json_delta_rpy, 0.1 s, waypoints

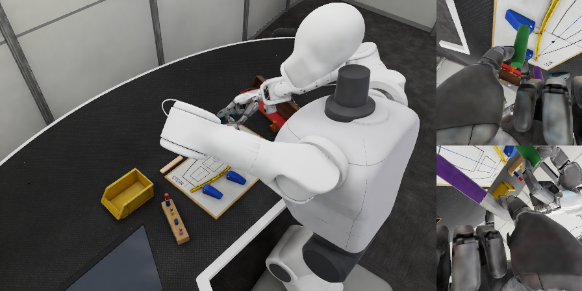R 440 -45 177, -7 69 -72, -100 -2 8, 18, tips -49 -83 194, -48 -110 195, -28 -79 95, -8 -80 88, 11 -87 81. L 350 23 152, -12 -27 -96, 90 -44 2, 19, tips -46 85 188, -47 115 190, -26 85 90, -5 87 85, 13 92 75. Camera -201 729 1111, 47 -50 -73, -73 -68 0

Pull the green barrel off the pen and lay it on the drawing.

{"right": {"position": {"x": -0.2, "y": -0.5, "z": 0.5}, "rotation": {"roll": 0.0, "pitch": 0.2, "yaw": 0.0}, "grip": 0.00, "thumb": {"thumb_x": -0.2, "thumb_y": 0.3, "thumb_z": 0.2}, "index": {"index_x": 0.1, "index_y": 0.3, "index_z": -0.1}}, "left": {"position": {"x": -7.1, "y": -1.2, "z": -52.0}, "rotation": {"roll": 4.2, "pitch": -0.9, "yaw": -6.0}, "grip": 0.00, "index": {"index_x": 0.1, "index_y": -0.2, "index_z": -0.1}}}
